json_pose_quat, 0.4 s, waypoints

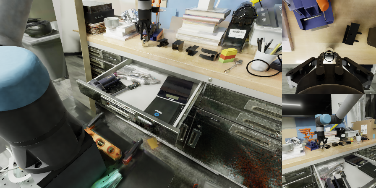R 689 230 54, 0 0 -100, 7 -100 1, 36. Camera -11 -295 339, 60 48 -64, 62 -79 -1
{"arm": {"position": [0.689, 0.230, 0.054], "rotation": [0.003, 0.999, 0.033, 0.002], "gripper": 0.036}}

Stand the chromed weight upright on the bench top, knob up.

{"arm": {"position": [0.688, 0.230, 0.050], "rotation": [0.000, 1.000, 0.028, -0.002], "gripper": 0.053}}
